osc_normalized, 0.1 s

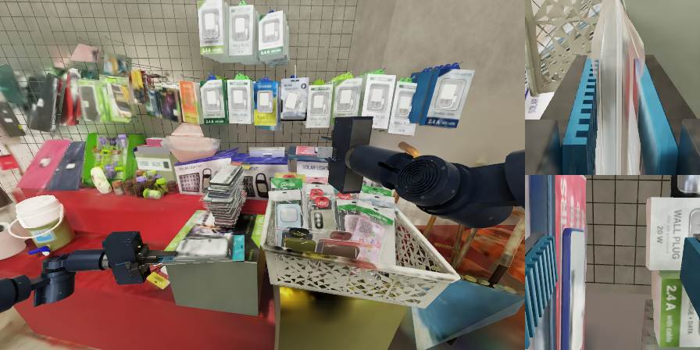R 650 -170 572, 99 9 -9, 9 0 100, 43. L 534 277 265, 10 -99 -4, 0 4 -100, 12. Base. Camera 138 3 690, 93 1 -38, 2 -100 0

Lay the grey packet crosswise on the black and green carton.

[0.000, 0.000, 0.000, 0.000, 0.000, 0.000, 0.03, 0.000, 0.000, 0.000, 0.000, 0.000, 0.000, -0.16, 0.000, 0.000, 0.000]
